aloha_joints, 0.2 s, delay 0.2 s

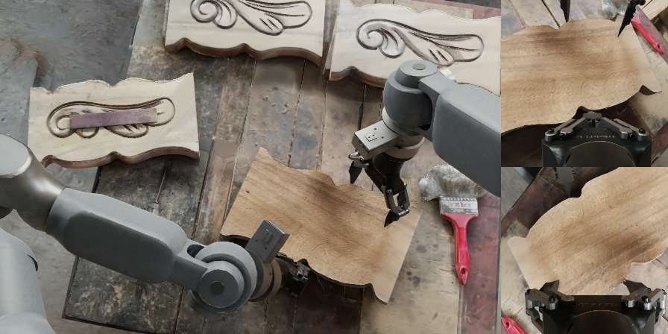R joints 35 61 -101 83 32 3 -71, 411 -175 57, -34 5 -94, 74 63 -24, 102. L joints 2 -56 72 -128 -122 10 -60, 274 -83 53, 24 -45 -86, -51 -81 28, 0. Camera 88 -11 1183, 30 5 -95, 17 -98 0
[0.029, -0.972, 1.263, -2.241, -2.126, 0.168, -1.039, 0.00, 0.612, 1.067, -1.768, 1.444, 0.556, 0.045, -1.234, 1.00]

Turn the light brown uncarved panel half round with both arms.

[0.023, -0.959, 1.273, -2.251, -2.154, 0.124, -1.087, 0.00, 0.615, 1.069, -1.778, 1.465, 0.543, 0.057, -1.241, 0.99]
